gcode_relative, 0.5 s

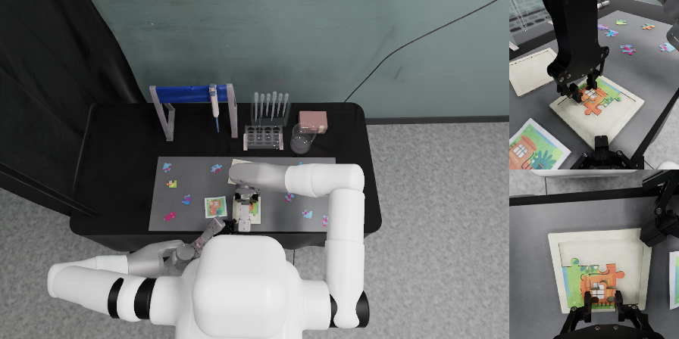R 354 6 23, -1 0 -100, 0 100 0, 28. L 271 54 18, 64 -61 -47, -69 -72 0, 0. Camera 19 -30 1186, 38 1 -93, 4 -100 1

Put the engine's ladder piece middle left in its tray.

T1 G91 G1 X-0.3 Y-1.0 Z-1.9 A-0.1 B0.0 C0.0 S21.6
